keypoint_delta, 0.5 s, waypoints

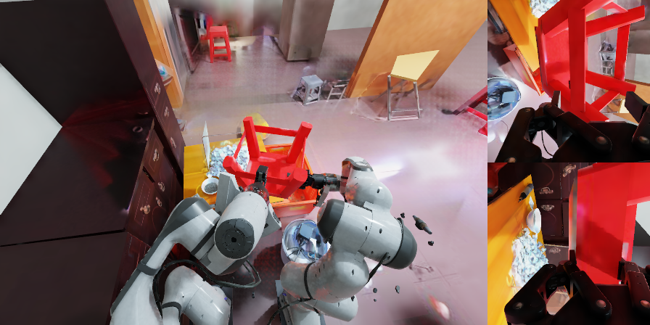R 202 808 545, -99 3 16, -3 -100 2, 50. L 47 560 355, 21 65 73, 18 -76 62, 89. Camera 1544, -2 78 63, 100 3 0

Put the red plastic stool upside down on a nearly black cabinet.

R498483495495443489502521486 L500499500501500501501501501
